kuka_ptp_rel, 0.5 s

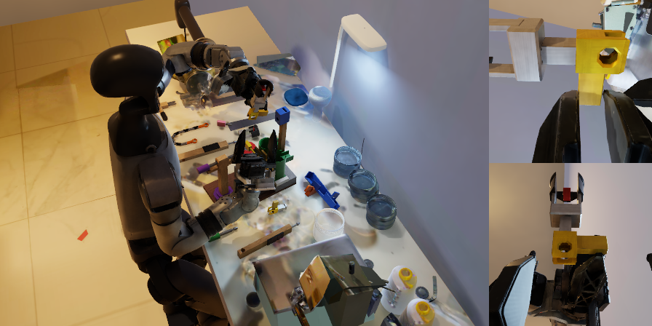R joints -11 0 10 -11 74 -6 58, 239 -70 275, 26 27 93, 97 -4 -26, 67. L joints -86 65 -54 -5 -31 -28 -36, 260 -35 316, 8 -98 -16, -27 13 -95, 13. Camera -43 -771 1028, 22 63 -75, 94 -33 0

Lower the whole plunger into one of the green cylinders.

R: PTP_REL {A1 0.13, A2 0.13, A3 0.32, A4 0.07, A5 0.10, A6 -0.24, A7 -0.03}
R: GRIP(66.6)
L: PTP_REL {A1 0.31, A2 0.09, A3 -0.02, A4 -0.39, A5 0.52, A6 -0.21, A7 0.54}
L: GRIP(0.0)
